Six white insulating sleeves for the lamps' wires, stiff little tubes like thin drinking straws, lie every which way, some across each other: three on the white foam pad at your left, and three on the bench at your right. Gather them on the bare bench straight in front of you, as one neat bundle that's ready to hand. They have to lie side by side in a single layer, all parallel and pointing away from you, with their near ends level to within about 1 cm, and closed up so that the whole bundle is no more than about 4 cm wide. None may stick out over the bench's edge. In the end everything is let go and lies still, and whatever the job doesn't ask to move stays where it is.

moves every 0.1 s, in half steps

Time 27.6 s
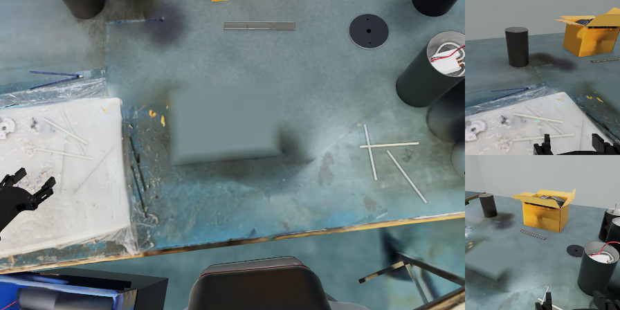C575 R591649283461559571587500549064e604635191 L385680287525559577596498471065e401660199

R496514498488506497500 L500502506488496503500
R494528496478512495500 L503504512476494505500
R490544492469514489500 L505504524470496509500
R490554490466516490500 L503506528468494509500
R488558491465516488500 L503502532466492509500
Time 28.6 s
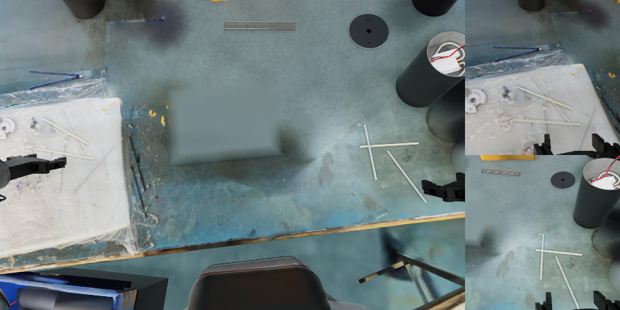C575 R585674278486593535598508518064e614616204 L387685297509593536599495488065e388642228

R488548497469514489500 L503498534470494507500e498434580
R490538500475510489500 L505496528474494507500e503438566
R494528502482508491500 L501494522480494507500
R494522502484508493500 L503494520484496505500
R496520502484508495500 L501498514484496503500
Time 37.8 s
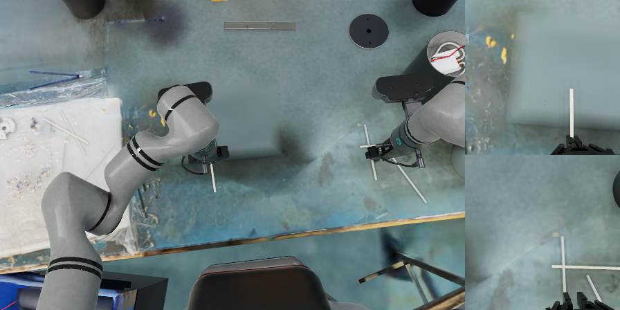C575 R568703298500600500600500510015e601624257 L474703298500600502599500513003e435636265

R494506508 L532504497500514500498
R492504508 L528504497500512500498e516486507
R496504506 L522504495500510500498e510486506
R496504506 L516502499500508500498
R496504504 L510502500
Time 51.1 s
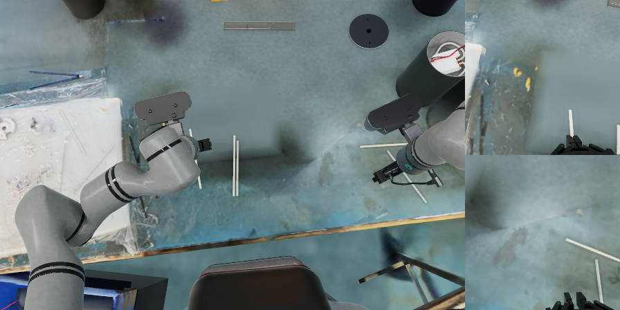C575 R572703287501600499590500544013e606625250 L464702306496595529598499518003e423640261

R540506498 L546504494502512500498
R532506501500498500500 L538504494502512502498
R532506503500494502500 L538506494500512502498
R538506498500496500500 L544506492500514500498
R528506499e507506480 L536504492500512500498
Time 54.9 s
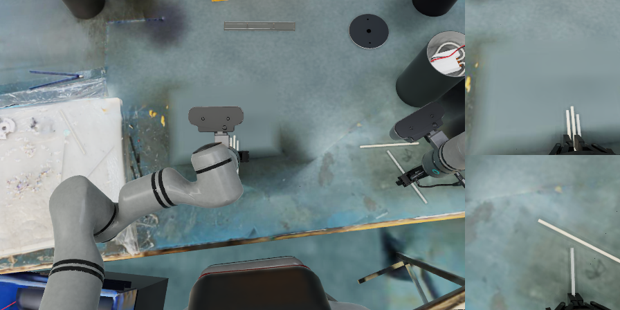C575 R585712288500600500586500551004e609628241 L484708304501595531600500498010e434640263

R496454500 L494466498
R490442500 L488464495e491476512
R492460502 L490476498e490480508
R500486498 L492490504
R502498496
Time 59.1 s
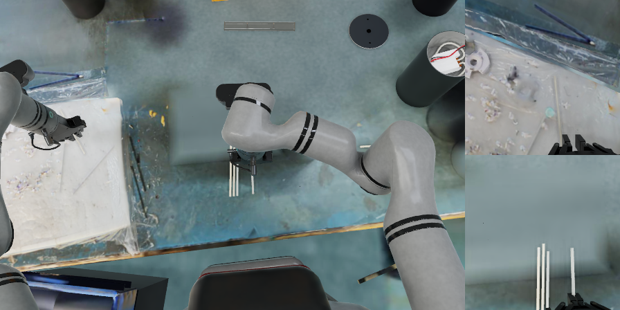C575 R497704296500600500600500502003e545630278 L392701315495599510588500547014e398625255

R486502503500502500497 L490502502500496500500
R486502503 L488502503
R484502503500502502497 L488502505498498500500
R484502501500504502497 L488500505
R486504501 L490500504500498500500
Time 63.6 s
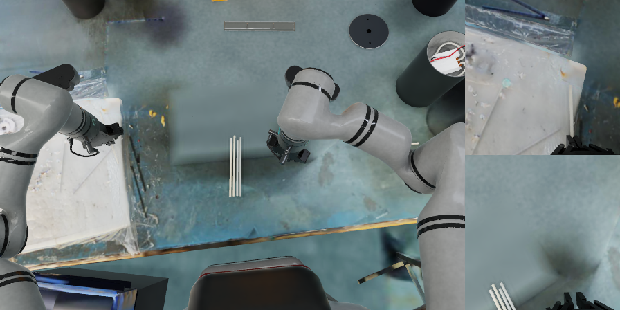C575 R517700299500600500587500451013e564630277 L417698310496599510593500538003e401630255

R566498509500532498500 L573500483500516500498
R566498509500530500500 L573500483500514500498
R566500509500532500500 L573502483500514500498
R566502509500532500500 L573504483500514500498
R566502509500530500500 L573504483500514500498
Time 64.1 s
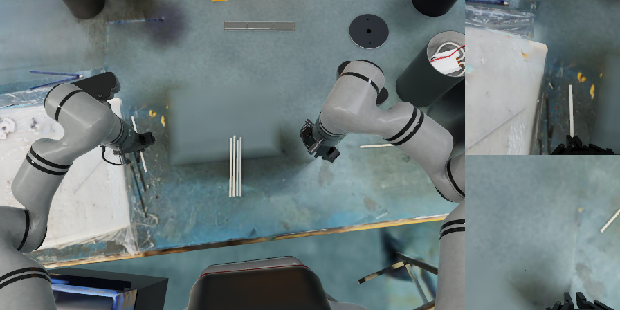C575 R532699301499600500572500431013e575631274 L433699305497599510596500528003e406633257

R566504509500532498500 L573504483500514500498
R566506509500532498500 L575506483500514500498
R566506509500530500500 L575508483498514500498
R566508509500532500500 L575508483500516500498
R567510511500534500500 L573508483500516500498
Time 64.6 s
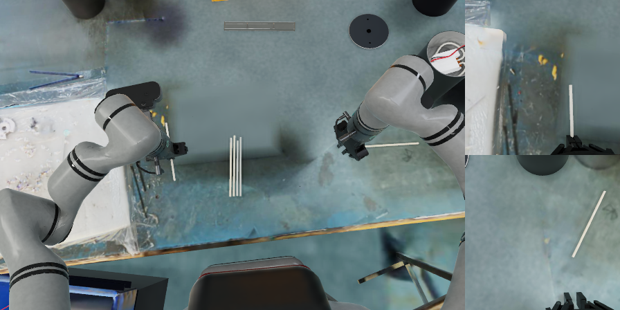C575 R550701303500600500548500412013e586632268 L452700300498599510599500516003e416636261

R567512511500532500500 L573510481500514498498
R567512511500532500500 L573510483500514500498
R562512509500530500500 L571512483500514500498
R552512508502526498500 L563510485500512500498
R540510506502520498500 L550508490500508500498
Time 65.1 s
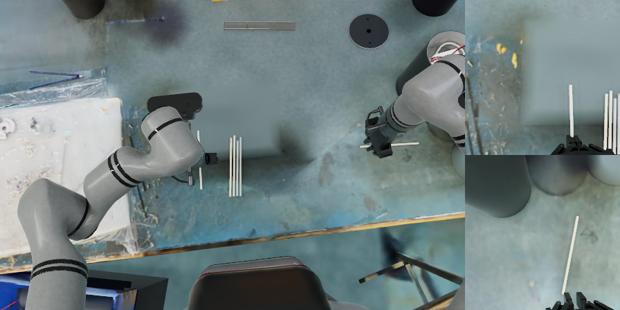C575 R564704305500600500525500403013e592632263 L468703296499600509600500507003e426638263

R532508507500518500500 L540506492500508500498
R528506507500518500500 L534504493500508500498
R524504505500514500500 L530504493500506500498
R520504505500512500500 L524504495502506500498
R516504505500510500500 L520504497
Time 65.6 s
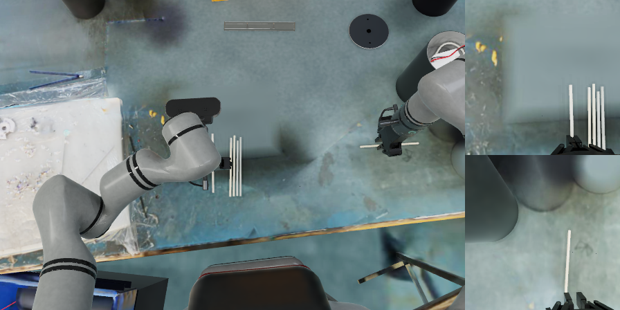C575 R570705306500600499513499401013e594632261 L474704295500600510600500502003e430638264

R510502504502506500500 L514502497
R508502504502506500500 L512502497500504500498
R510502504500508500500 L512502497
R510502504500508500500 L516502497500504500498
R512502503500508500500 L516502497
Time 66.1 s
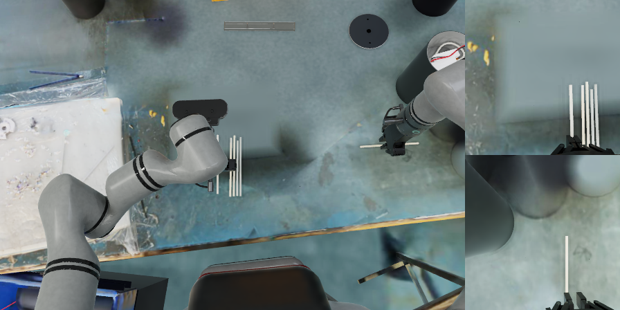C575 R573705306500600499507499400013e595632260 L477704294500600510600500500003e432638264

R508502504502506500500 L512502499500504500498
R504502504 L506502500
L504500500
L504500498
L504500498
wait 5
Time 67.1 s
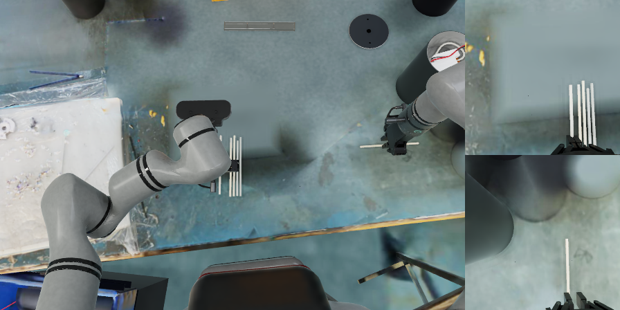C575 R573705307500600500505500400013e595633260 L478705294500600510600500498003e433638264

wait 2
R506520500 L508514502
R510538502 L516528501
R510540498 L516530499
R504528500 L512526499
R502518500 L504518500
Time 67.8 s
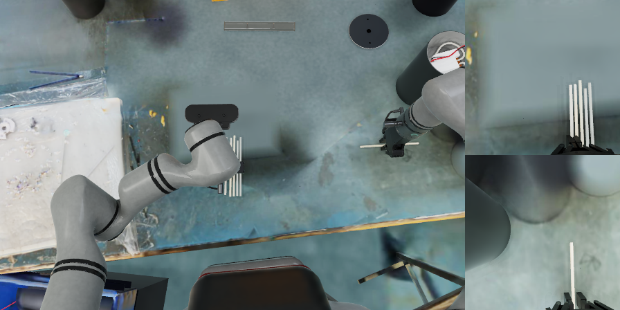C575 R575712307500600501504501400013e595635259 L481710294500600510600500498003e435640264

R502514498 L500512498
R502508498498500500486 L498506500500500500514
R502506498498500500486 L500504500500500500508e492490506
R500504500500500500494 L500496500500500500505e490484508
L498488504
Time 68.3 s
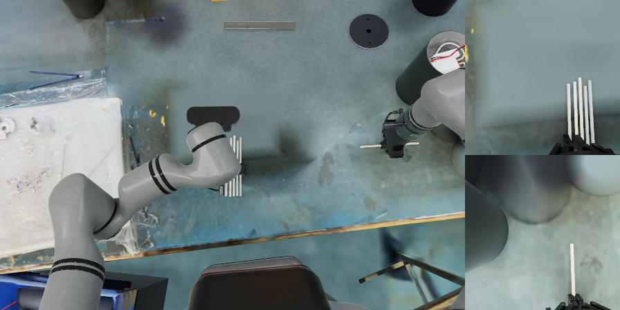C575 R575714307500600500504500400003e595635259 L481711293500600510600500498010e435639264

R498488500 L498478504
R500476500 L498472502
R496454500 L492466500
R490440500 L488462497
R490460500 L490476498
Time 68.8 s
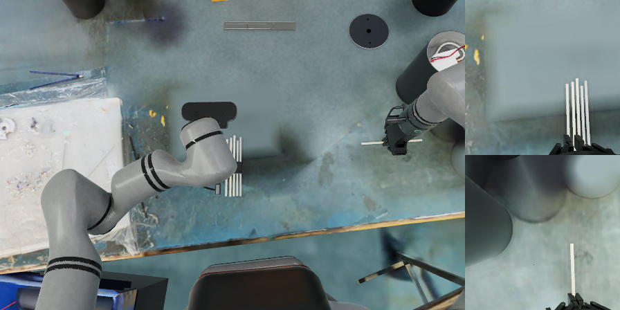C575 R574705307500600500504500400003e595633260 L480704293500600510600500498010e434636266

R498486500 L496492500
hold
hold
hold
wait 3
R486496497500488500498 L488496501500500500540
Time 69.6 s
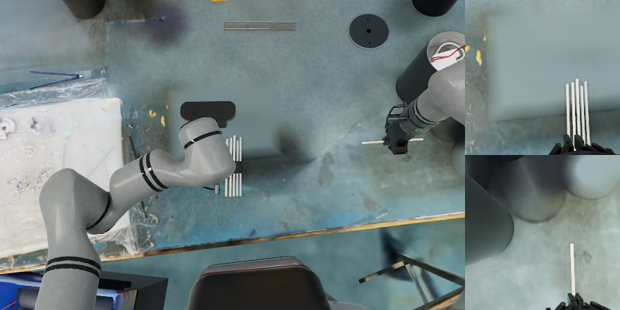C575 R573704306500600500506500400003e595632260 L480703293500600510600500498016e433635266

R470494495500478500498 L478494501498500500540
R448492492500470500498 L462490502498498500540
R435492489500466500498 L456486500498498498524
R427492489500466502498 L450486498498500500512
R429492489500466500498 L450486500
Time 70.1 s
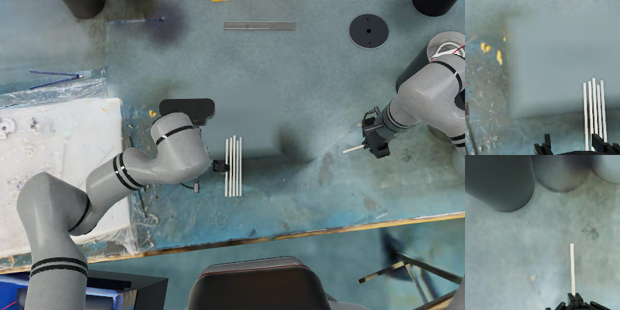C575 R560702304500600500532500405003e591632264 L470700292500600508600500498064e425635265

R429492487500464500498 L452486500498500500500
R427494487500464502498 L452486500
R429496489500466502498 L452488500496498500500
R429496489500466500498 L450488500
R429496487500466500498 L450488500
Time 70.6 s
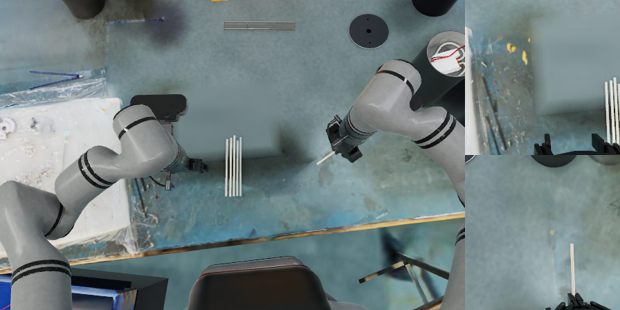C575 R543701301500600500559500419003e582632270 L458697292500600506600500498064e416633263

R427496487500464500498 L450488498498500500500e456478490
R429498487500464500498 L452488498e456476490
R427500487500466500498 L450486502
R429504487500466500498 L452488500498498500500
R427504489500466502498 L452490500
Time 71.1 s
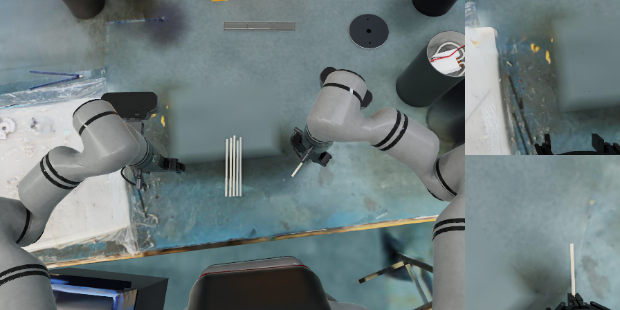C575 R526701298501600500581500441003e570632275 L447694292500600504600500498064e407629259

R427504489500466502498 L452490500496500500500
R427506489500466500498 L450490498
R427508489500466500498 L450492498
R427508489500466502498 L450492498498498500500e465478482
R431508489500470502498 L454492500e469474483
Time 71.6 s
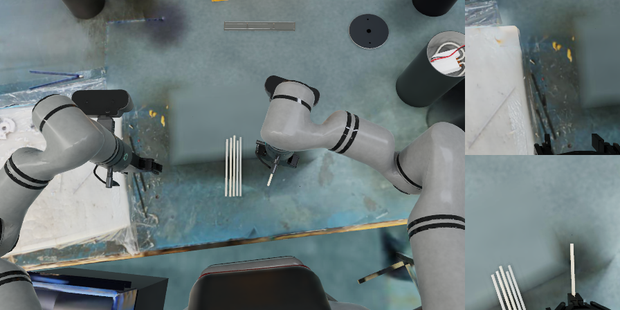C575 R509702295500600500595500468003e557631278 L435692291500600502600500498064e399626255

R442508491500474500498 L460492502
R454506492500478500498 L470494499
R462506494500482500498 L476496501498500500500
R468506495500484500498 L480496501
R474504495500486502498 L482496501
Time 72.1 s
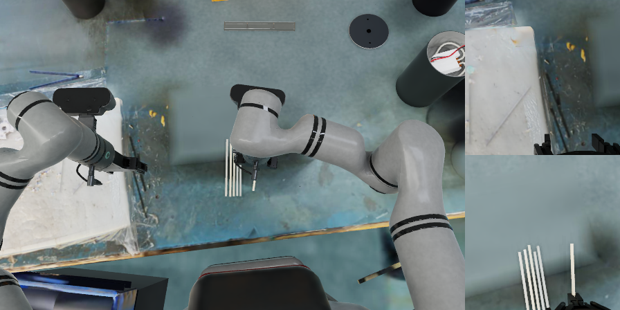C575 R499704294500600500599500485003e548630278 L428690291500600501600500498064e395623253

R478504497500488502498 L486498499
R482504497500490500498 L488498501
R486502497500494500498 L494498500
R488502499500494500498 L494498500
R488502499500492500498 L492498500498500498500e494486498
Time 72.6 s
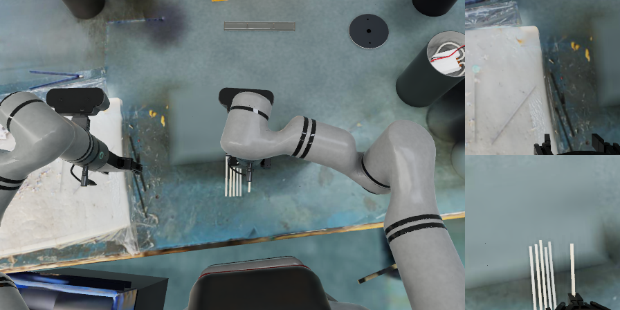C575 R496704293501600500600499493003e545630278 L426690291500600500600500498064e394622252

R486504497500490502498 L492498500e494486498
R486504497500490502498 L492498504
R490502498 L496498502
R494500498
hold
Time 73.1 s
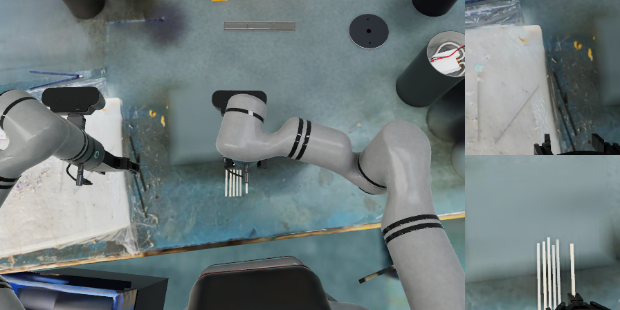C575 R494705293500600500600500498003e543630278 L424690291500600500600500498064e393621251

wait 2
R494516498
R490530498
R492534496
R494528498
R498518500
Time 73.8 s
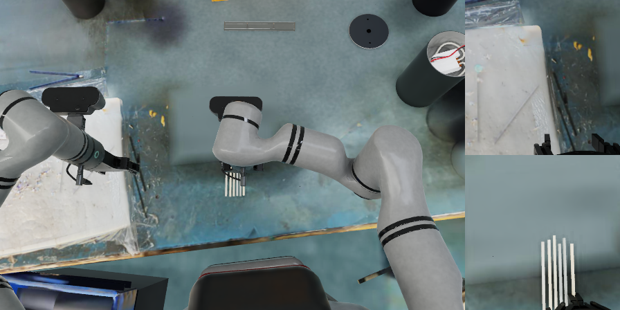C575 R492710292500600500600500498003e542632277 L424690291500600500600500498064e393621251

R500510500
R500506500500500500514
R500504500500500500507
R502492502
R502482502
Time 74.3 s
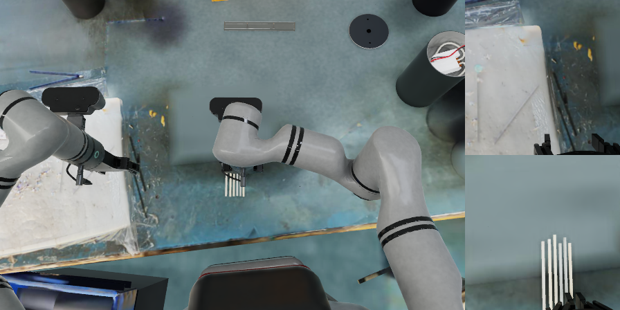C575 R492710292500600500600500498010e542632277 L424690291500600500600500498064e393621251

R494470504500500500540
R486466505500500500540
R484478507500500498540
R488494505500500498524
R488500503500500500512
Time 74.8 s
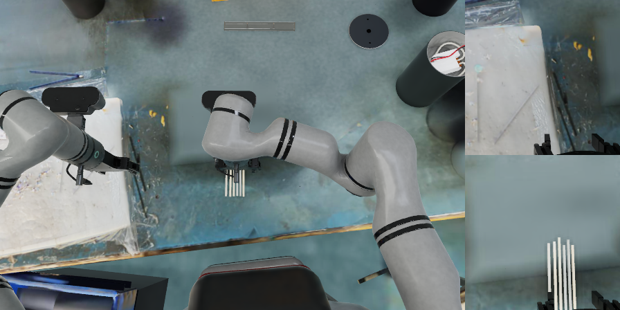C575 R489705293501600500600499498059e539629278 L424690291500600500600500498064e393621251

R488500503
R488502503
R488506503
R490504502
R496502502
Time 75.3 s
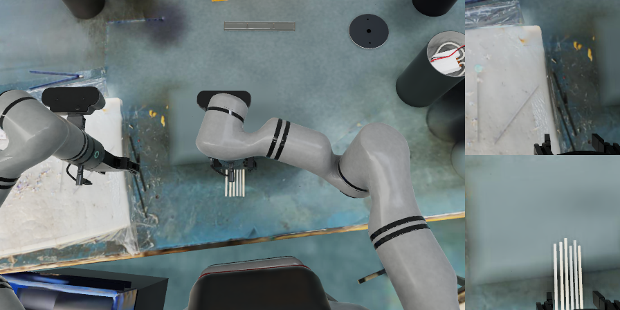C575 R487706293500600500600500498062e536628277 L424690291500600500600500498064e393621251

hold
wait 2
R498516506
R498530510
R500530506
R500522504
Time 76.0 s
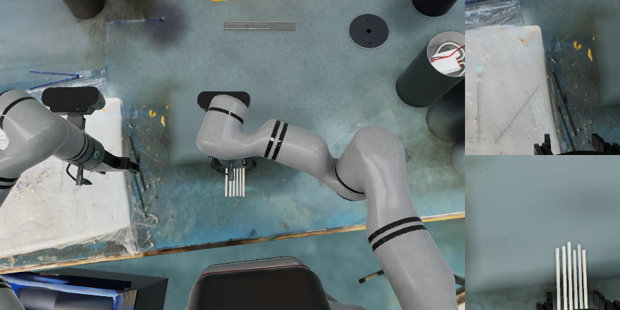C575 R486710295500600500600500498062e535630276 L424690291500600500600500498064e393621251

R500514502
R502508502
R500504500500500500487
R502502500500502500487
R502502500500502500480
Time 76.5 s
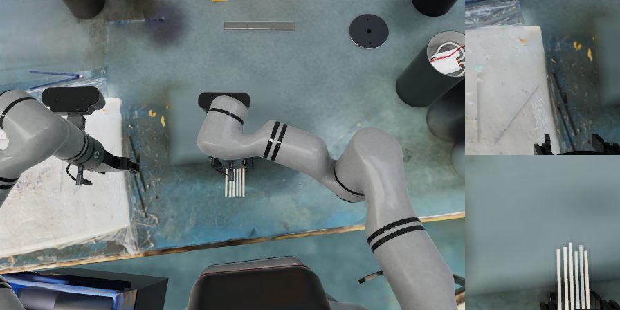C575 R486712295500600500600500498050e535630276 L424690291500600500600500498064e393621251

R502500500500500500487e500488504
R500500500500500500483e500486504
R498500502500500500488
R498500502500500500492
hold
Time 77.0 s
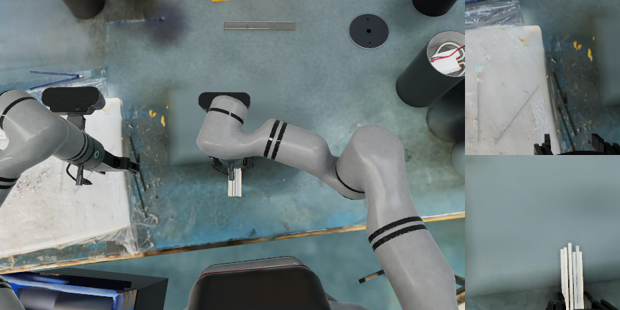C575 R487712295500600500600500498031e535629277 L424690291500600500600500498064e393621251

hold
hold
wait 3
R500498500500500500510
R500498500500500500510
R500490500500500500508
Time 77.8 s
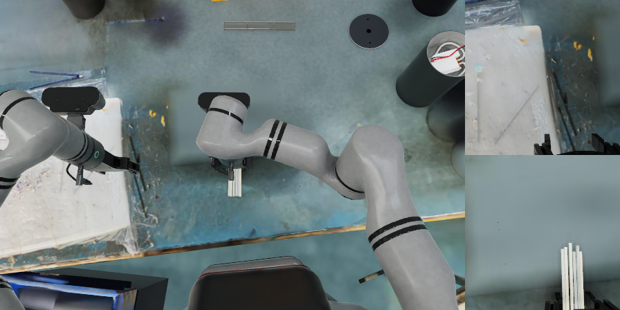C575 R486712295500600500600500498038e535629277 L424690291500600500600500498064e393621251

R500482500
R504462498
R508448496
R525434487500500500524
R545428474500502500524
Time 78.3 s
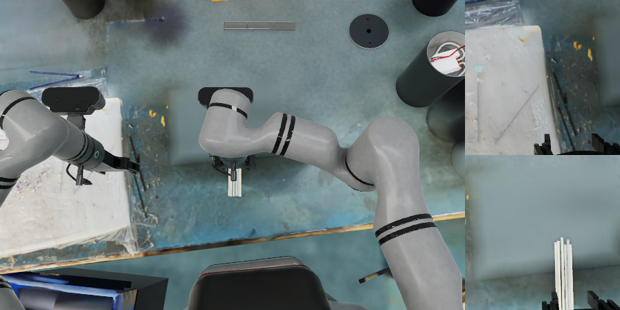C575 R489700292500600500600500498054e539624279 L424690291500600500600500498064e393621251

R566428463500502500516
R576430459
R570434463
R559436467
R539450478
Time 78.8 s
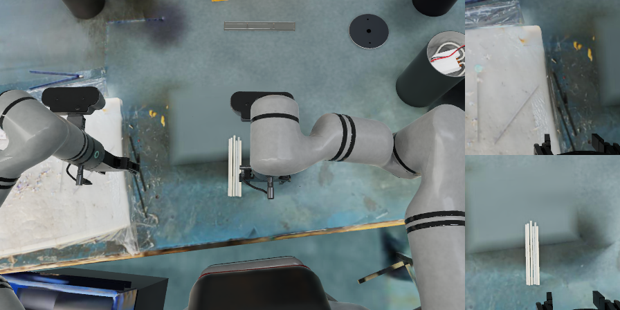C575 R504683282499600499600501498062e553620281 L424690291500600500600500498064e393621251

R526464489e524458505
R514482497e514466503
R504492504
hold
hold
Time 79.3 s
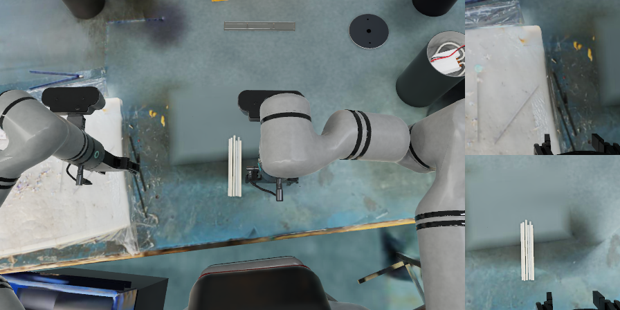C575 R506680281500600499600500498062e556615282 L424690291500600500600500498064e393621251

hold
hold
hold
hold
hold
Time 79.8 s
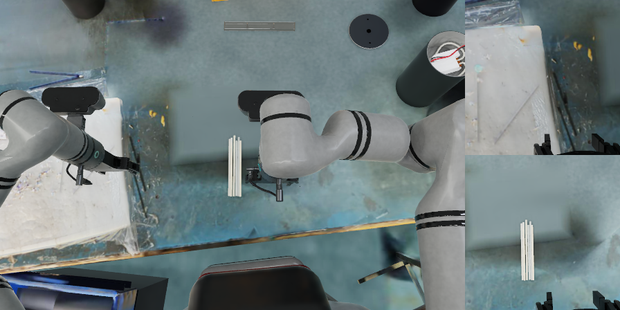C575 R506680281500600500600500498062e556615282 L424690291500600500600500498064e393621251

hold
hold
hold
hold
hold
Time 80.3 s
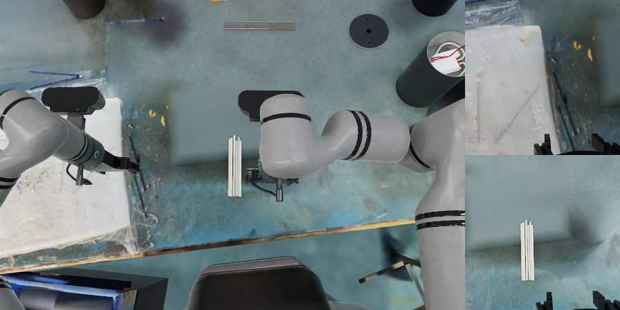C575 R506680281500600500600500498062e556615282 L424690291500600500600500498064e393621251

done
